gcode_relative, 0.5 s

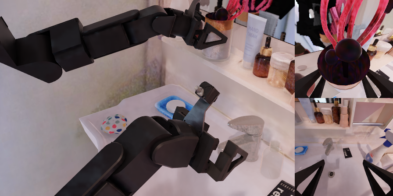R 443 -239 233, 92 -3 -39, -2 -100 3, 99. L 683 42 302, 88 -38 -28, -40 -92 0, 74. Camera 52 -587 636, 47 71 -52, 84 -55 0

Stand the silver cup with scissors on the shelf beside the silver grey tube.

T2 G91 G1 X2.6 Y0.1 Z-6.9 A0.0 B0.0 C0.0 S33.1
